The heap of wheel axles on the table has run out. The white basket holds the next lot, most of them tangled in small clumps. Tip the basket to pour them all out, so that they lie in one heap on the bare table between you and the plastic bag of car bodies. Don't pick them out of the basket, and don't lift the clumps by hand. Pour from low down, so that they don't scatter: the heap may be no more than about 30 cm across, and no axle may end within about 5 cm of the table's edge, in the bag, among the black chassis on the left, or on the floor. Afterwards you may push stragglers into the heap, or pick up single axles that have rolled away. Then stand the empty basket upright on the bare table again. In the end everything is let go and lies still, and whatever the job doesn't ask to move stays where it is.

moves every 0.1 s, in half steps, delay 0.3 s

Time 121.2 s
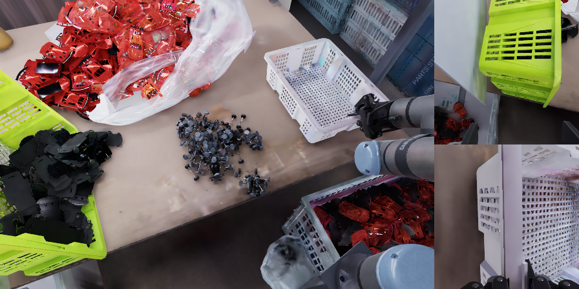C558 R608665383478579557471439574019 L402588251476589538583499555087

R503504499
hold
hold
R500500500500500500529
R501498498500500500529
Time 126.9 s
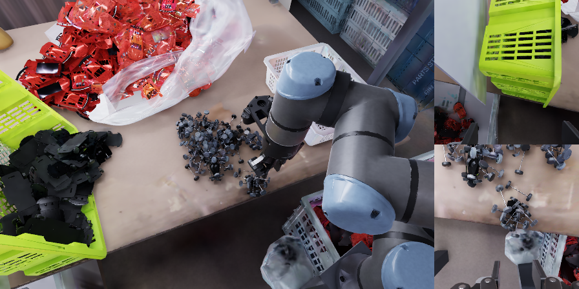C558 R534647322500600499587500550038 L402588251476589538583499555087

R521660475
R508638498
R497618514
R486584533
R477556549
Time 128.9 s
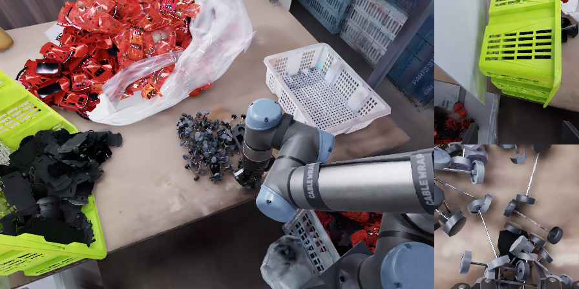C558 R526687338502600495587500549038 L402588251476589538583499555087

R468502567
R484484537
R499468506
R513432480
R522400464
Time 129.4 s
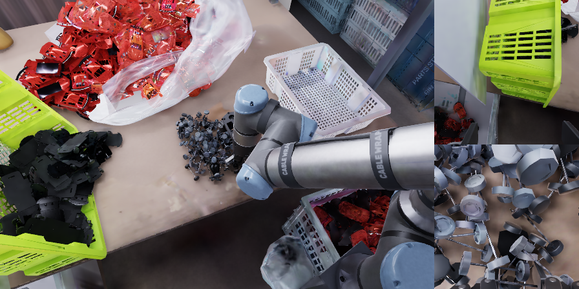C558 R520687349502600495587500549038 L402588251476589538583499555087

R523396462
R522404464
R516432475
R511456483
R507474492
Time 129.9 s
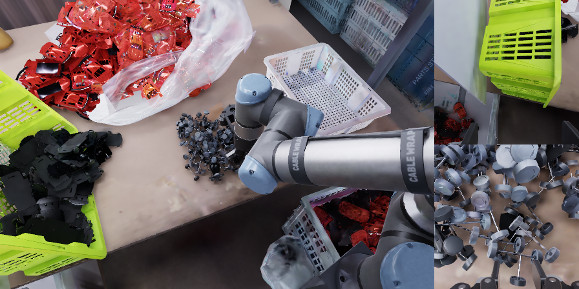C558 R522677347502600495587500549038 L402588251476589538583499555087

R502488497
R501494498
hold
hold
hold
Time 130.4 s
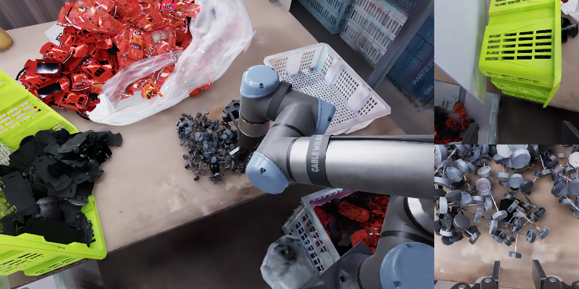C558 R523671345503600495587500549038 L402588251476589538583499555087

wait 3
R512502500500494500540
R523504499498488499540
R549506498498468499540
R571510496498452499540
R589516492499436497536
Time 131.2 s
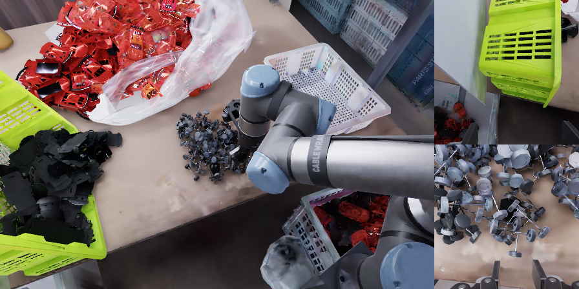C558 R523670344503600495587500549038 L402588251476589538583499555087

R599524491499428497522
R585548490499440497509
R569570490498456499509
R544586495498472499500
R525596500498486499500
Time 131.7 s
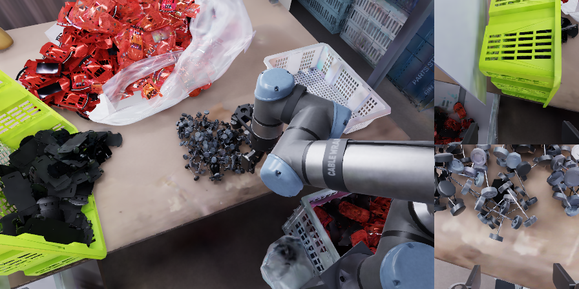C558 R534672344504600495572500569082 L402588251476589538583499555087

R505592512498492499500
R490584522
R473562536
R463542546
R454524554
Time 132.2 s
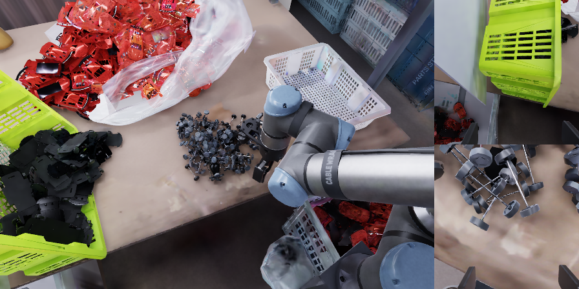C558 R540684343505600496561500579087 L402588251476589538583499555087

R449512559
R448506560
R447504562
R447502562
R447502562
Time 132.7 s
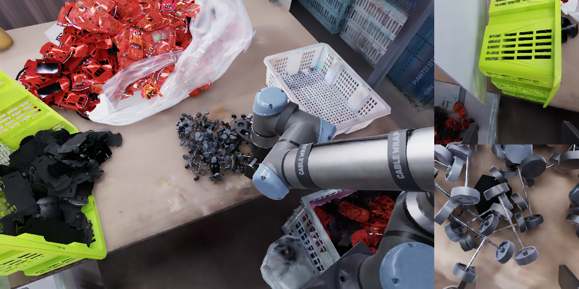C558 R534690350506600495560500580087 L402588251476589538583499555087

R461496545
R477492529
R499464502
R517440482
R521390475
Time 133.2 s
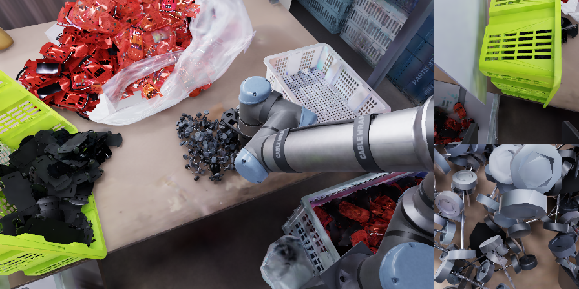C558 R526690359506600495560500580087 L402588251476589538583499555087

R520348472
R498314478505508503500
R475290488510514508500
R447280496516526513500
R428274501520534518500
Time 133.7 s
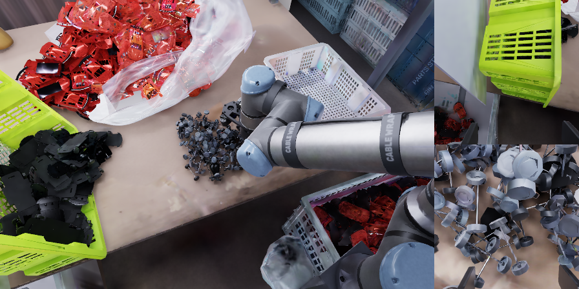C558 R528679357506600495560500580087 L402588251476589538583499555087

R415272505522540522500
R409272507526544523500
R409282507524542523500
R413292509522540522500
R428330506518530517500
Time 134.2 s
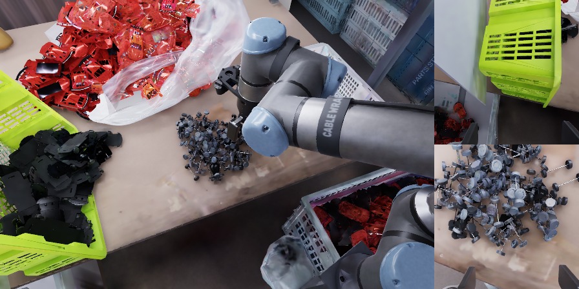C558 R519646357499600503570499571087 L402588251476589538583499555087

R444364506511522513500
R464410503507514508500
R478446502504508505500
R488470500
R495486502
